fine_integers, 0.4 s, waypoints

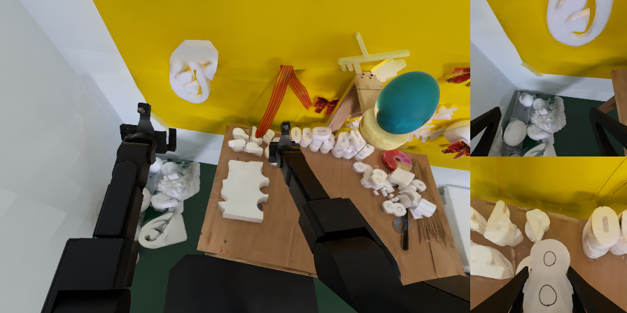R 641 -138 74, 74 3 -68, 4 -100 0, 42. L 609 271 217, 84 8 -54, 0 -99 -15, 99. Base. Camera 219 25 735, 50 0 -87, 0 -100 0
64113,-13771,7436,-28662,-590,-12568,4168,60884,27131,21703,-26445,1071,-14293,9927,0,0,0

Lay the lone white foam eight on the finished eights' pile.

64242,-13792,7076,-28616,-531,-12593,3653,60884,27131,21703,-26446,1071,-14293,9927,-13,-6,-7
